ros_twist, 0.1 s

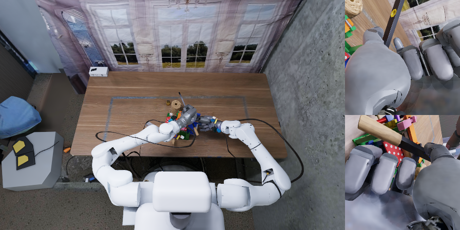R 484 -92 191, -9 98 -18, -38 13 91, 13, tips -60 -150 230, -59 -170 231, -26 -135 139, -12 -143 129, 5 -151 122. L 546 -61 224, 90 24 -36, 34 -91 24, 25, tips -68 151 218, -67 184 218, -32 147 125, -13 153 117, 9 153 118. Camera -107 31 1335, 48 0 -88, 1 -100 1

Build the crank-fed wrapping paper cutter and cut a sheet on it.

right_twist: {linear: {x: 0.000, y: 0.000, z: 0.000}, angular: {x: 0.00, y: 0.00, z: 0.00}}
right_gripper: {position: 0.000}
right_thumb: {thumb_x: 0.000, thumb_y: 0.000, thumb_z: 0.000}
right_index: {index_x: 0.000, index_y: 0.000, index_z: 0.000}
right_middle: {middle_x: 0.000, middle_y: 0.000, middle_z: 0.000}
right_ring: {ring_x: 0.000, ring_y: 0.000, ring_z: 0.000}
right_little: {little_x: 0.000, little_y: 0.000, little_z: 0.000}
left_twist: {linear: {x: 0.022, y: 0.006, z: -0.012}, angular: {x: 0.00, y: 0.00, z: 0.00}}
left_gripper: {position: 0.027}
left_thumb: {thumb_x: 0.000, thumb_y: 0.000, thumb_z: 0.000}
left_index: {index_x: 0.000, index_y: 0.000, index_z: 0.000}
left_middle: {middle_x: 0.000, middle_y: 0.000, middle_z: 0.000}
left_ring: {ring_x: 0.000, ring_y: 0.000, ring_z: 0.000}
left_little: {little_x: 0.000, little_y: 0.000, little_z: 0.000}
